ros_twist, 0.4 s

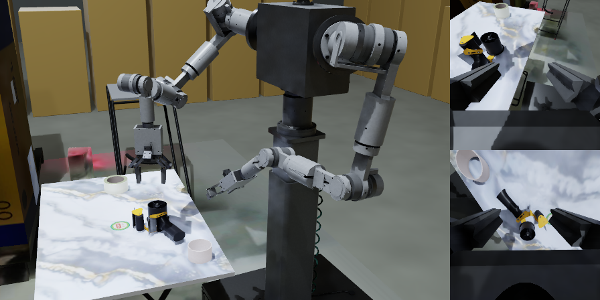R 529 -155 223, 0 0 -100, 89 -45 0, 74. L 292 -117 151, 15 -75 -65, -98 -21 1, 74. Base. Camera 911 1365 908, -38 -86 -34, -92 40 0

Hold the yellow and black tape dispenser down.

right_twist: {linear: {x: 0.119, y: -0.312, z: -0.171}, angular: {x: 0.12, y: 0.18, z: -0.67}}
right_gripper: {position: 0.074}
left_twist: {linear: {x: 0.000, y: 0.000, z: 0.000}, angular: {x: 0.00, y: 0.00, z: 0.01}}
left_gripper: {position: 0.074}
cmd_vel: {linear: {x: 0.000, y: 0.000}, angular: {z: 0.006}}
